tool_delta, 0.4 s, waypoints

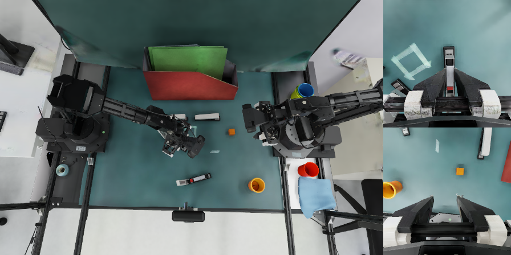R 245 771 233, -26 97 -2, -11 -1 99, 41. L -43 932 217, 9 99 -8, -53 -2 -85, 11. Camera 975, 1 95 30, 100 -1 0

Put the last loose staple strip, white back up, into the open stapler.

R500500500500500500501 L502501497500501500489
